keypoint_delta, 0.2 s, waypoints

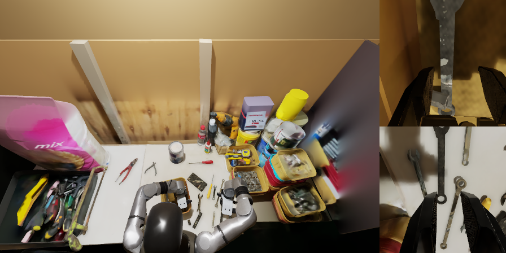R 210 933 248, -3 98 -18, -98 1 20, 22. L -34 1032 315, 3 100 0, -97 3 -24, 44. Camera 1051, 2 75 66, 100 -2 0

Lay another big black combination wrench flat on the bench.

R501500500496500501505499499 L499505500495500500504501501
